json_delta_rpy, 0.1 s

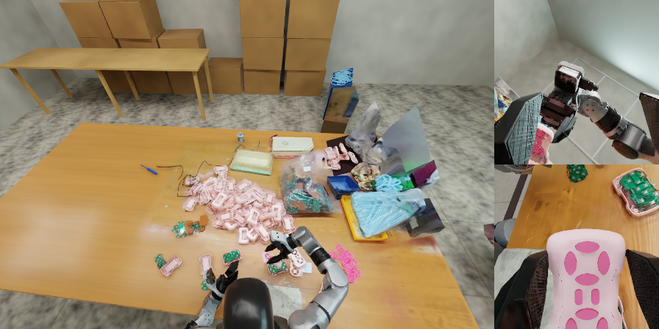R 272 -80 135, -19 81 -55, 95 1 -31, 51. L 223 50 179, 52 -62 59, -75 0 66, 65. Camera -63 -5 1036, 69 -2 -72, -6 -100 -3

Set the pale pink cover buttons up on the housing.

{"right": {"position": {"x": -0.6, "y": -1.6, "z": -2.7}, "rotation": {"roll": -1.1, "pitch": -0.6, "yaw": 0.5}, "grip": 0.13}, "left": {"grip": 0.80}}
